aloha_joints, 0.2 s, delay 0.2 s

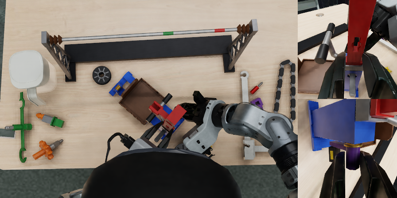R joints -26 -33 30 16 -58 -41 29, 222 -51 74, 19 66 -73, 50 58 65, 15. L joints -9 41 -69 -8 -16 -18 30, 174 -12 126, 75 -61 -26, -63 -78 0, 20. Camera 109 20 821, 18 0 -98, 2 -100 0
[-0.154, 0.707, -1.212, -0.132, -0.287, -0.320, 0.520, 0.24, -0.462, -0.571, 0.519, 0.277, -1.007, -0.710, 0.514, 0.18]

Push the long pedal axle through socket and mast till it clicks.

[-0.162, 0.706, -1.208, -0.148, -0.289, -0.311, 0.521, 0.00, -0.452, -0.554, 0.538, 0.271, -1.000, -0.724, 0.517, 0.00]
